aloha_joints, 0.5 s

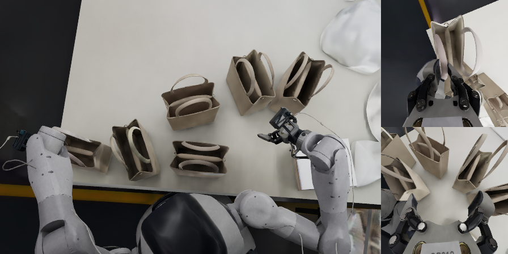R joints 7 49 23 -126 27 -31 66, 252 -438 365, 76 33 -56, 40 -92 -1, 126. L joints 115 82 -92 -90 -105 40 -42, 480 321 358, 22 23 -95, 72 -70 0, 15. Camera 114 -61 1510, 20 -9 -97, -41 -91 0
[2.008, 1.436, -1.599, -1.563, -1.838, 0.690, -0.736, 0.12, 0.115, 0.860, 0.396, -2.206, 0.469, -0.542, 1.149, 1.00]

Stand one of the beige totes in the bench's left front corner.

[1.998, 1.472, -1.568, -1.553, -1.861, 0.667, -0.750, 0.00, 0.115, 0.860, 0.396, -2.206, 0.469, -0.542, 1.149, 1.00]
